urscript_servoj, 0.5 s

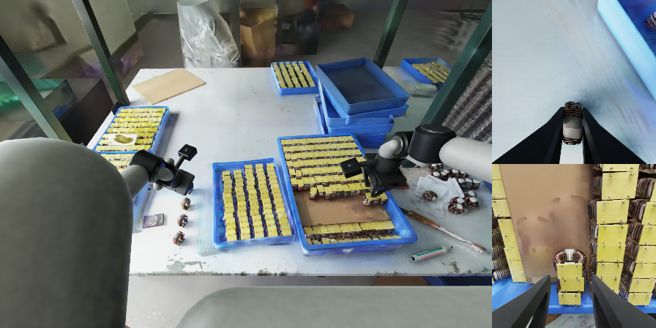R joints -31 59 -43 -104 -24 25 -73, 494 -278 109, 0 1 -100, 100 5 0, 35. L joints -19 40 -25 -85 26 44 -18, 574 262 35, 45 -22 -86, -46 -89 -1, 16. Torso joints 643. Base. Camera 64 64 643, 71 1 -71, 0 -100 -1
servoj([-0.5448, 1.0215, -0.7496, -1.8225, -0.4247, 0.4345, -1.2736]) # right
rq_move(156) # right
servoj([-0.3234, 0.6910, -0.4396, -1.4899, 0.4580, 0.7720, -0.3180]) # left
rq_move(211) # left
set_torso([0.643])
set_base([0.000, 0.000, 0.0000])

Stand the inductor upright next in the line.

servoj([-0.5425, 1.0214, -0.7542, -1.8171, -0.4328, 0.4345, -1.2679]) # right
rq_move(155) # right
servoj([-0.3226, 0.6900, -0.4396, -1.4889, 0.4563, 0.7711, -0.3194]) # left
rq_move(228) # left
